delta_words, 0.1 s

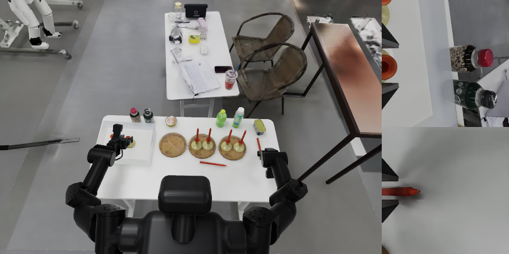R 479 1315 665, 4 82 57, -100 7 -4, 26. L -372 1256 731, 16 65 75, 98 0 -21, 48. Camera 1338, 2 84 55, 100 -2 0

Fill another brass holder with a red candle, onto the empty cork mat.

R left 1 down 2 away 2 tipaway 0 close 26 L right 1 down 2 away 1 tipaway 0 close 28
